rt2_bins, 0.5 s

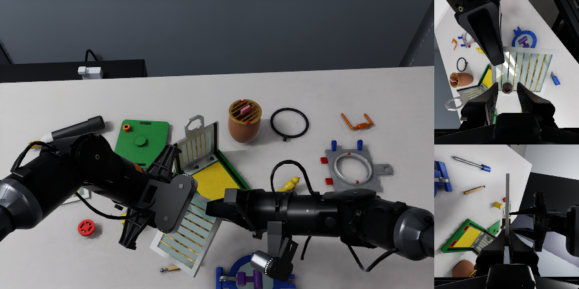R 260 -1 166, 30 83 -46, -10 51 85, 6. L 277 62 154, 13 -50 -86, -80 46 -39, 37. Camera -8 16 719, 59 -4 -81, -6 -100 0

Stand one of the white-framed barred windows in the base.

0 128 129 129 129 128 129 255 123 148 162 129 128 127 158
